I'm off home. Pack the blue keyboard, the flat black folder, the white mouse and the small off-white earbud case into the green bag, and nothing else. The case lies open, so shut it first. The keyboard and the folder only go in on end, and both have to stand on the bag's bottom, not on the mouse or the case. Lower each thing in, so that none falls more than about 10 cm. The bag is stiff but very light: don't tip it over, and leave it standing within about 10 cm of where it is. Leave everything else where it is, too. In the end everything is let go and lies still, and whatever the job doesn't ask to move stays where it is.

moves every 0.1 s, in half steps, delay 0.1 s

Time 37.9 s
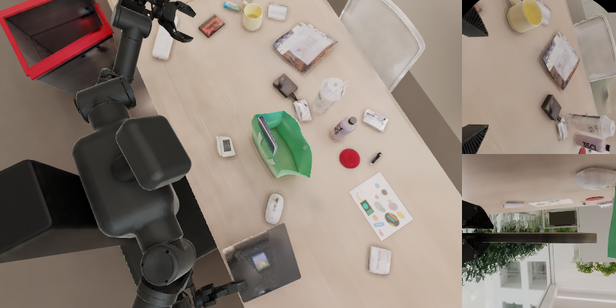C575 R519769207596494529496400492010e442696164 L471753448581558496493503400109e399740371

R586410580519504490491e495514504
R590414582517504489491e499532511
R592410583518504487491
R592410588520500488491
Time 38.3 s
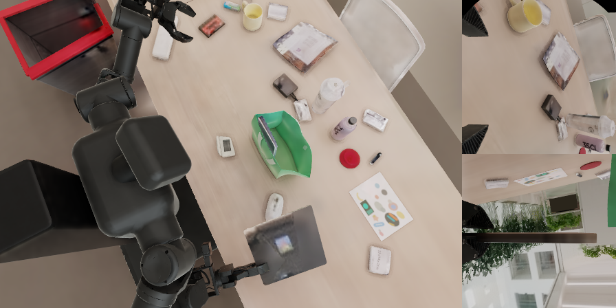C575 R537753223596486524491402481010e442698165 L471753448581558496493503400109e399740371

R591410589519500490491
R591414592517498493491
R589412596514494494491
R588416602508490498491
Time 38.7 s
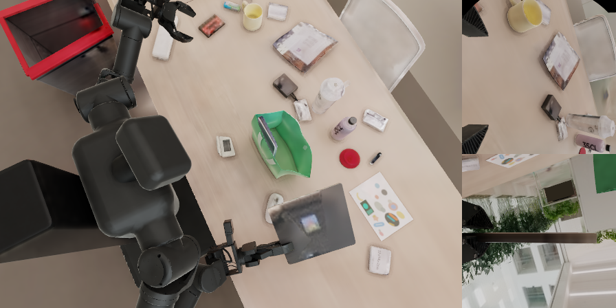C575 R558737243596482523489405469010e452712169 L471753448581558496493503400109e399740371

R587420605504488500491
R586420607500486504491
R585420612496484507491
R581414611490482510491
